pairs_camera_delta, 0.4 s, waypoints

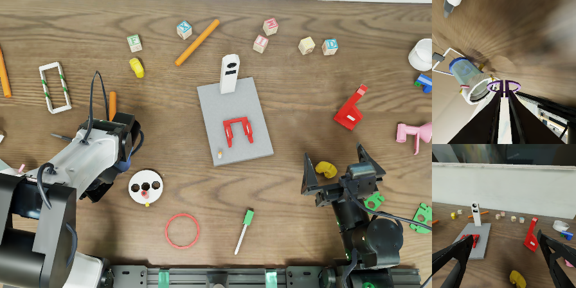R 228 20 700, -16 -92 36, 99 -17 1, 101. L -323 93 786, -73 34 59, 59 76 29, 14. Camera 856, 4 -31 -95

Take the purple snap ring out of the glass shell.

R: position x=+0 y=+0 z=+0 | L: position x=+44 y=+7 z=+14 rotation rx=-19.8 ry=+26.4 rz=+7.0 grip=-14
